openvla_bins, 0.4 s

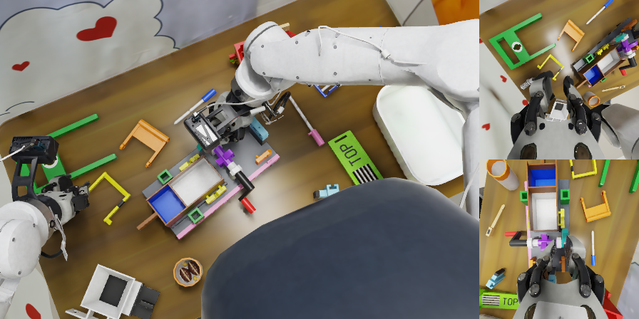R -57 -42 934, -49 55 67, -62 -76 17, 18. L -299 54 837, 12 -27 96, 99 -3 -13, 19. Camera 1030, 0 -21 -98

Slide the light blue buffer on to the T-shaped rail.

167 138 121 136 147 146 59 128 128 128 128 128 128 38
